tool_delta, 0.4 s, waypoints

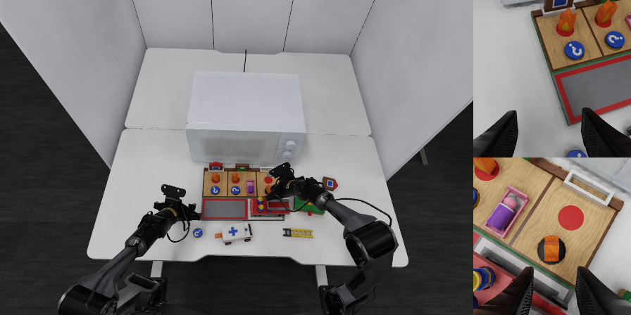R 180 970 462, -25 87 42, 87 0 50, 34. L -155 928 372, 24 77 59, 96 -8 -28, 50. Camera 1073, 2 85 52, 100 -2 0

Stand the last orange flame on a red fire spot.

R506497525500501500501 L485470424511486500501
